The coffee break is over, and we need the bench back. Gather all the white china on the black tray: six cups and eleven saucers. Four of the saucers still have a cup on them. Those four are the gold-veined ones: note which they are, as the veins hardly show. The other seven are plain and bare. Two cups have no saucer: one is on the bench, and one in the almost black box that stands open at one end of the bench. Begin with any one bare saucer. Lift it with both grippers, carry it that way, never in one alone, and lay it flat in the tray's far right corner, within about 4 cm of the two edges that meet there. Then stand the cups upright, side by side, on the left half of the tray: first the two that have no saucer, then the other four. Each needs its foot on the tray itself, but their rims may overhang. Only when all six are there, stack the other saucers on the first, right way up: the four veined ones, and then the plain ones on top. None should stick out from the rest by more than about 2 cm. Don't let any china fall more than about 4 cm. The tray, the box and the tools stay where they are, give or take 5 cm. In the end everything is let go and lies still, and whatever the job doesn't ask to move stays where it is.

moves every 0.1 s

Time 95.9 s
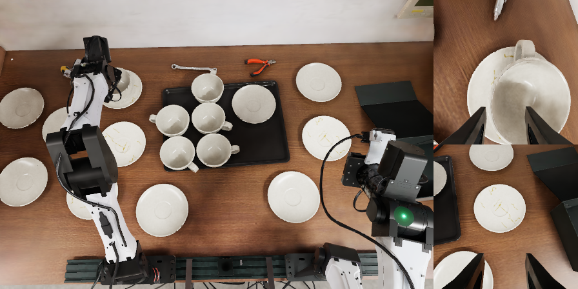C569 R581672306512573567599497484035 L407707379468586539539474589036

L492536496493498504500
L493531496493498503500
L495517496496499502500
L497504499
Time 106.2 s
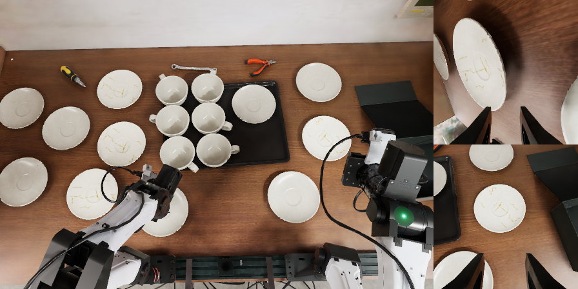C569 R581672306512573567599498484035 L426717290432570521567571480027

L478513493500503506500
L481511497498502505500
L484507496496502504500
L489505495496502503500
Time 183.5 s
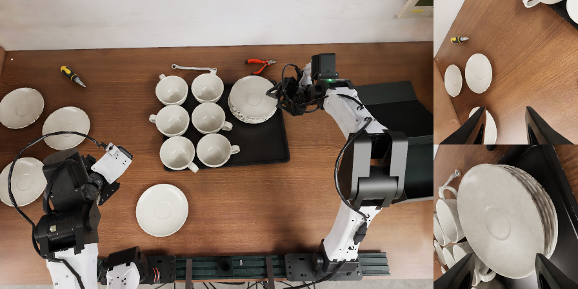C569 R540707365442574536565568465052 L426672305482574564566557452036

R511471485501499501500
R516469478501499500500
R508472475504499501500
R495479474506498501500
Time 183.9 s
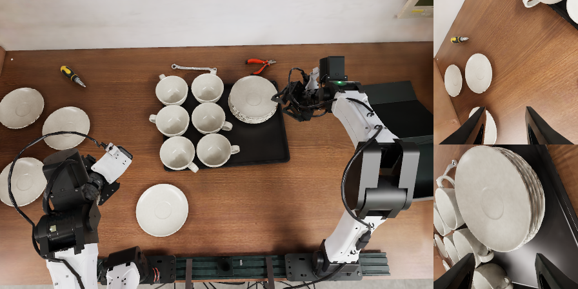C569 R543702357442574534565567463052 L426672305482574564566557452036

R477488463506496502500
R466492452505494503500
R452495438503492505490
R448496433503491507490
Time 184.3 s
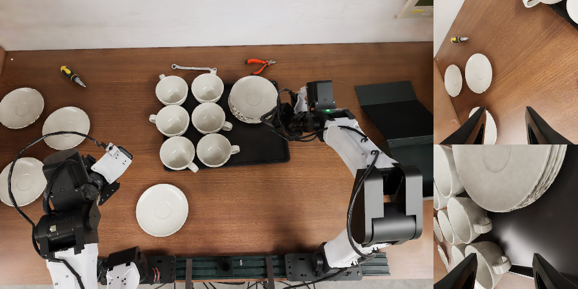C569 R531704340438571533566570473046 L426672305482574564566557452036

R448499430502491508486
R449502429501492508491
R449507429499492508490
R450510430498493507493
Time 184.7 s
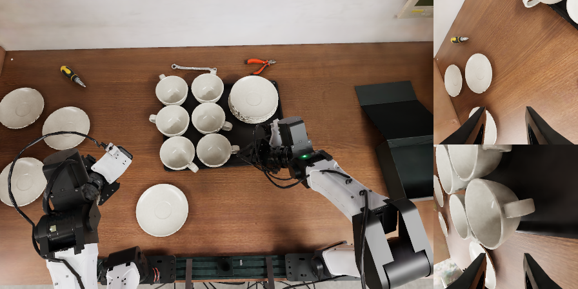C569 R512708315428564525563577485030 L426672305482574564566557452036

R452515431496494506500
R454517433496496504500
R458518439496498503500
R462518445496499502500
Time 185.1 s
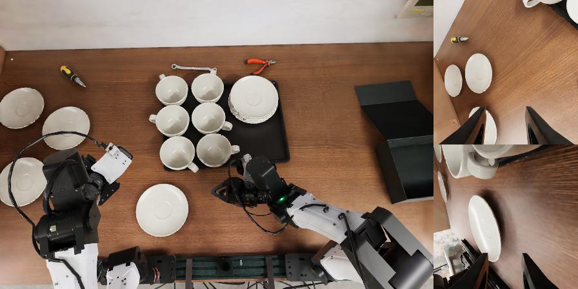C569 R493713291420558513558581495029 L426672305482574564566557452036

R469515458496502501500
R475517466496504499500
R474514486497507499500
R470512501499507500500
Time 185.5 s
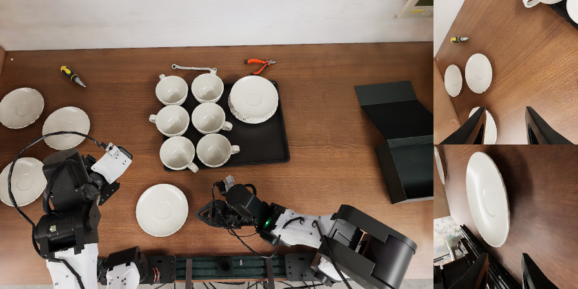C569 R483718278418557509557582495029 L426672305482574564566557452036

R476512509500507499500
R479505512501506500500
R486500511501505501500
R490496510502504502500
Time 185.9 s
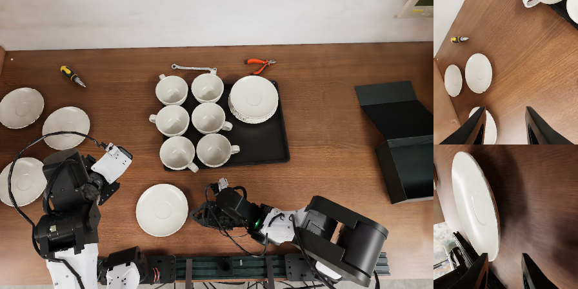C569 R480723278420559510558581492029 L426672305482574564566557452036

R491493509502504502500
R492492508502503502500
R492493507502503502500
R492493507502503502500
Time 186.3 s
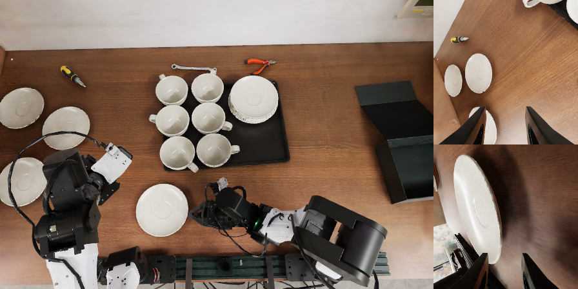C569 R479722279420558511558581491029 L426672305482574564566557452036

R493494506502502501500
R496496505
R498498502
hold
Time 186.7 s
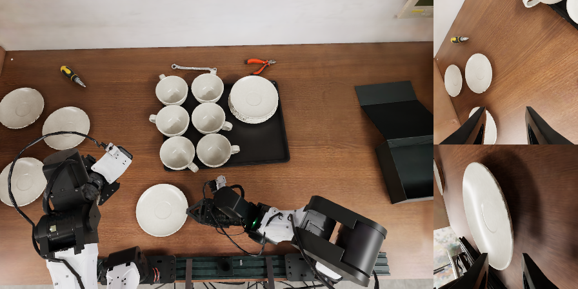C569 R477721281419557514556582492029 L426672305482574564566557452036

hold
hold
hold
hold
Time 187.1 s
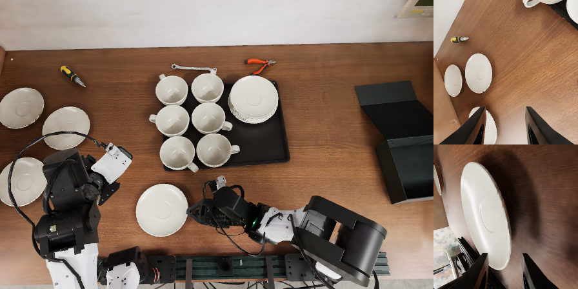C569 R477721280420558514557582491029 L426672305482574564566557452036

hold
R497504500
R494508501
R488513502
R483515502
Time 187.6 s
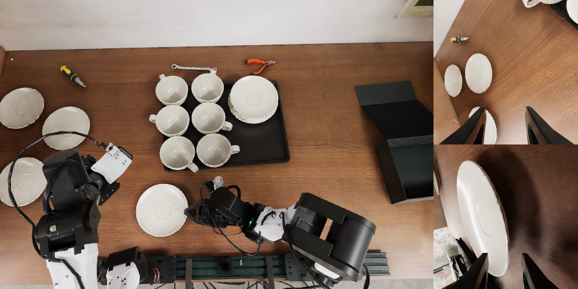C569 R475724281420558513557581492029 L426672305482574564566557452036

R483509503
R485503503
R491500503
R497502501
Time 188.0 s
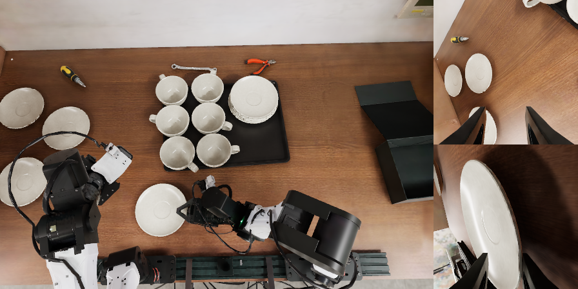C569 R470724281419557513556582492029 L426672305482574564566557452036

R501505500
R501504500
R501504500
R501504500
R501503500
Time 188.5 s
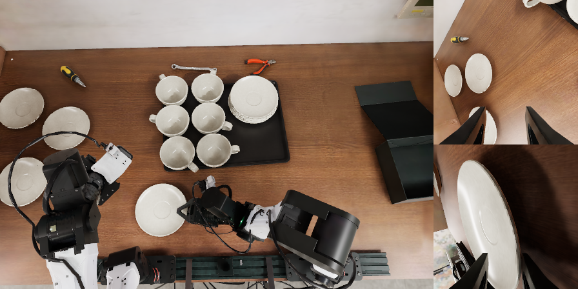C569 R470725281419557514557582492029 L426672305482574564566557452036

R501502500
hold
hold
hold
R500501500500500500472
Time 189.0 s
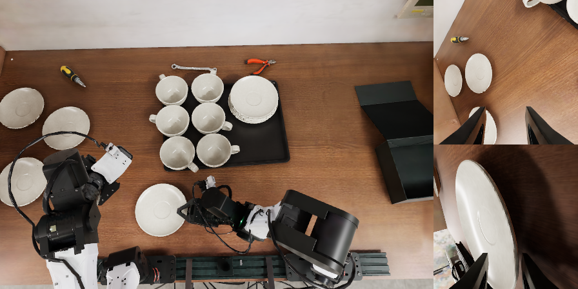C569 R470725281420558513557582492018 L426672305482574564566557452036

R500500500500500500472
R500500500500500501492
hold
hold
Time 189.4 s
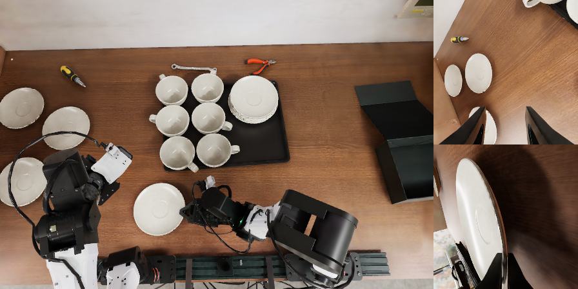C569 R470725281419558513557582492005 L426672305482574564566557452036

hold
R497484502501500502496
R492469505502500505496
R494450507502501505496
R495434509503503506496
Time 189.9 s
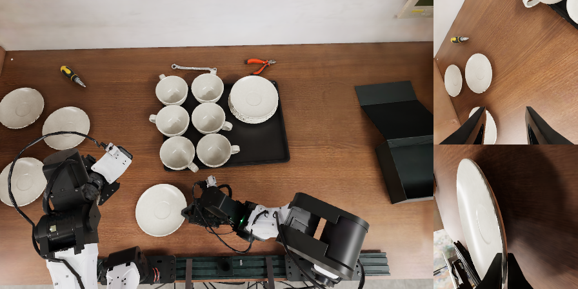C569 R472722280422562512561579489005 L426672305482574564566557452036

R496418513504506508496
R496409517505509510496
R512416527505515509496
R528427536505519508496
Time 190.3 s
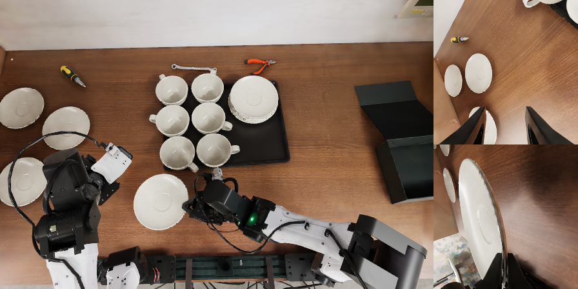C569 R476702284424561520559579484005 L426672305482574564566557452036

R553454544503524503496
R570475547501526499496
R571472555503526501496
R565465561505525503496
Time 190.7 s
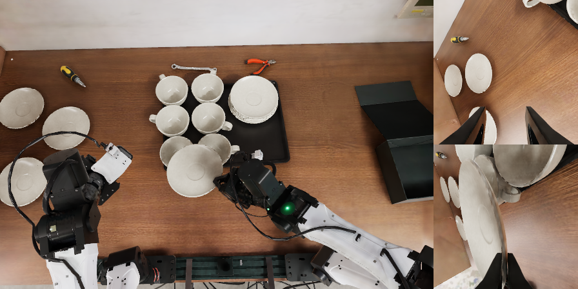C569 R498695300435564542554577466005 L426672305482574564566557452036

R556472567504524502496
R551483570502522499496
R543485576502521499496
R539487577502520499496
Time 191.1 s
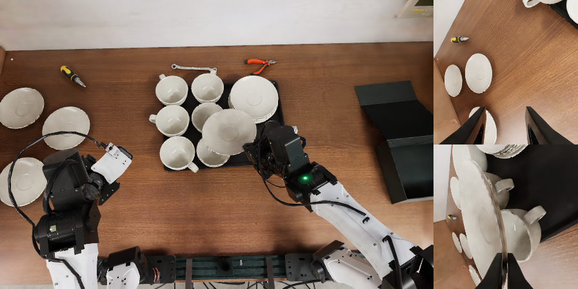C569 R516694321451566557544575451005 L426672305482574564566557452036

R534485577503519499496
R531482577503519500496
R527481571504516500496
R525481563504513501496
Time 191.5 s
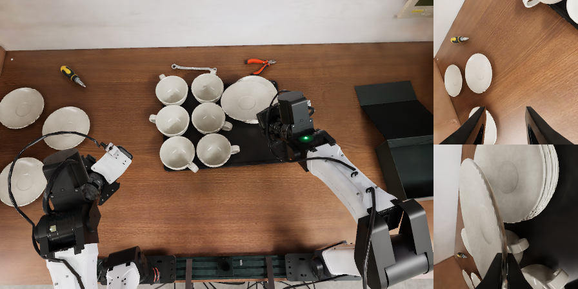C569 R527694347467569564533573440005 L426672305482574564566557452036

R520487546504508501496
R516492534504505501496
R507496519504502501496
R500495513505499501496
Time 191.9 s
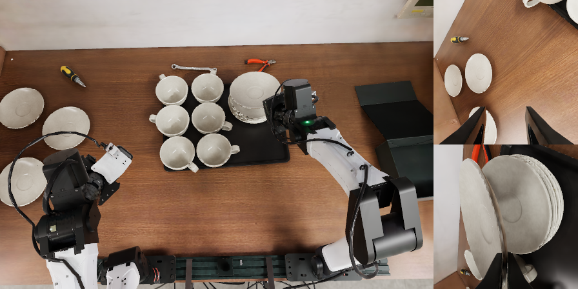C569 R532697356471570566530572437005 L426672305482574564566557452036

R497490510505499501496
R498489507505499501496
R498489506504499501496
R499488506504499501496
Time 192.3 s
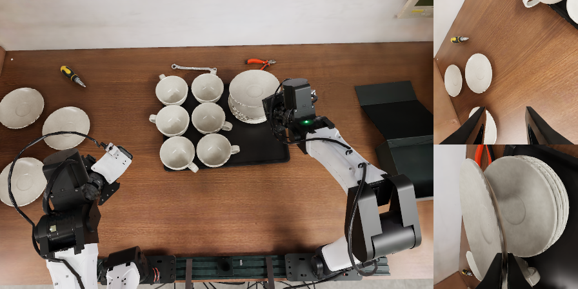C569 R532698356471569566530573438005 L426672305482574564566557452036

R499489505504499501496
R499489505504499501496
R499489504503499501496
R499491503
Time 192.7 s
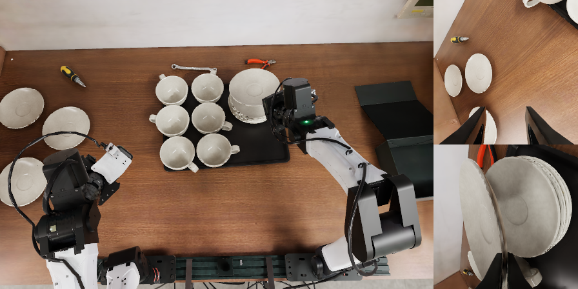C569 R532697357471568567529573439005 L426672305482574564566557452036

R499491503
R499491503
R500492502
R500494501
R501496500
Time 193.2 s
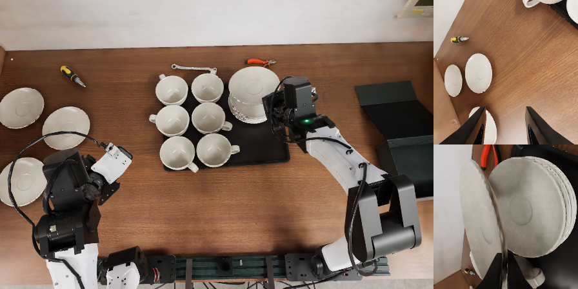C569 R531696358470567568530574440005 L426672305482574564566557452036

R501496500
R500497500
R500497500
R500497500
R500498499
R500498500
R500498499
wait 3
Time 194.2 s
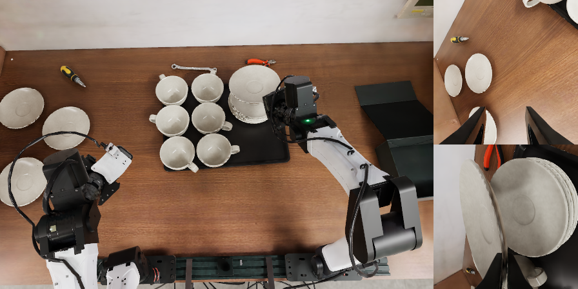C569 R531695358470566569529575441005 L426672305482575564566557452036

hold
R500502499
R501507500499500499496
R501513500498500499496
R502524500495500498496
R502535500493501497496
R502538501492501497496
R502538501492501497496
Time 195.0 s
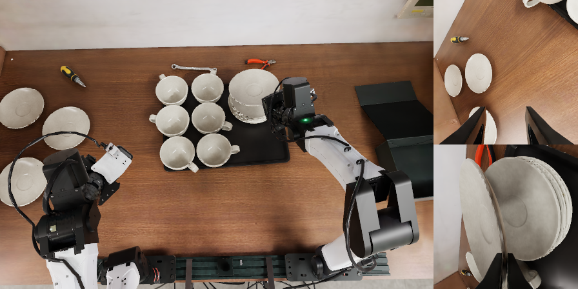C569 R531699358471569566530572438005 L426672305482574564566557452036

R501528501495501497496
R501520501496501498496
R501517501497501498496
R501516502497501498496
R501516501497501498496
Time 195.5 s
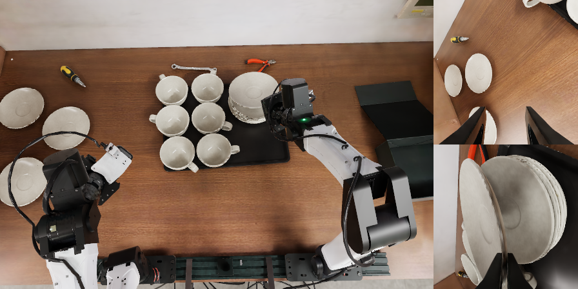C569 R532701358471571564531571436005 L426672305482575564566557452036

R501516502497501498496
R501514501
R501507501
R501504500
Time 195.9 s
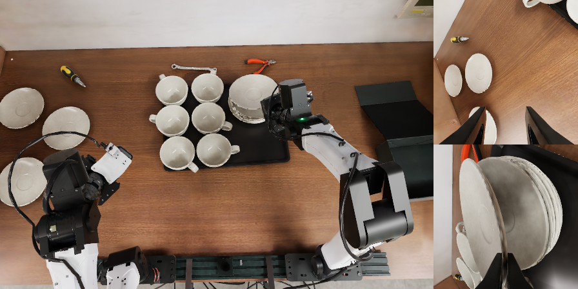C569 R532704358472572564531569435005 L426672305482575564566557452036

R501505500
R501504500
R501504499
R501504498
R501504498
R501504498
R501504498
R501503498
R501503498
R501503498
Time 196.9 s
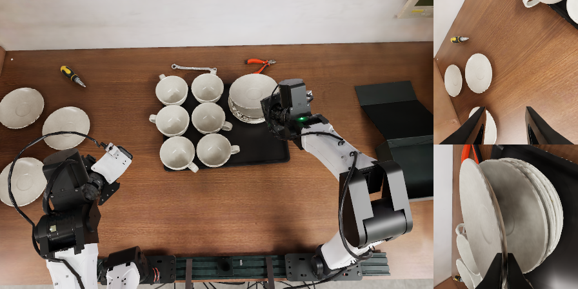C569 R532704359472572564531569435005 L426672305482575564566557452036

R500503498500500500540 L494511501497500499500
R500503498500500500540 L488521502494499499500
R503496489499499500534 L474532502495494502500
R506489480499499501511 L465541502496490504500
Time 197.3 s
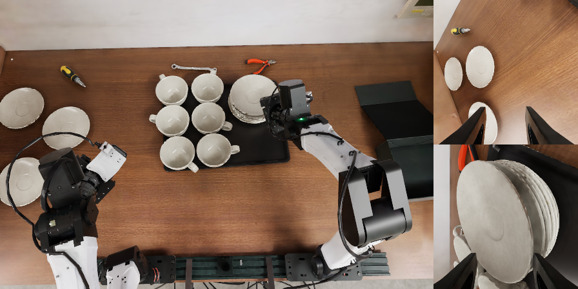C569 R532706358473573563531569434048 L421675306478575563568558455036

R510478472500500501505 L453552498495479509500
R515466468 L444558496493470514500
R526462465503505500500 L436563492490462516492
R536466462502510499500 L431563487489457518492
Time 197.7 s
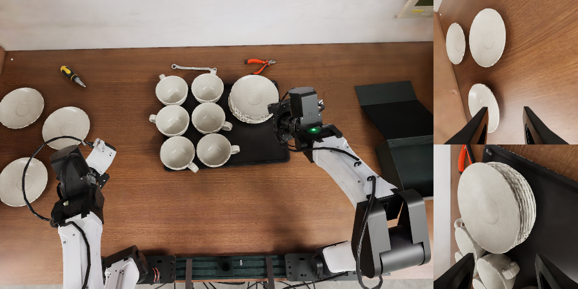C569 R538698347476574563530568433053 L403695311452572550569566472030

R548465454501516498489 L430555489490455518500
R556461449501522498489 L429544492492454519500
R562457446503525497488 L437537489492459516500
R564457446503527497493 L443525491494464515500
